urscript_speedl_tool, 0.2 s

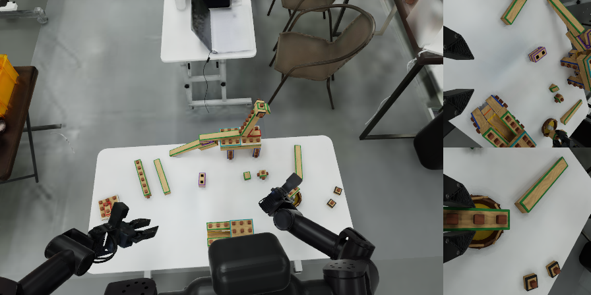R 272 1377 443, 39 86 33, 66 -1 -75, 31. L -283 1230 280, 54 75 37, 77 -26 -59, 42. Camera 1464, -1 89 45, 100 1 0

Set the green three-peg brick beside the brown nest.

speedl(in_tool([-0.056, 0.092, -0.018, -0.34, 0.00, 0.57]), a=5) # right
rq_move(255) # right
speedl(in_tool([0.000, 0.000, 0.000, 0.00, 0.00, 0.00]), a=5) # left
rq_move(150) # left
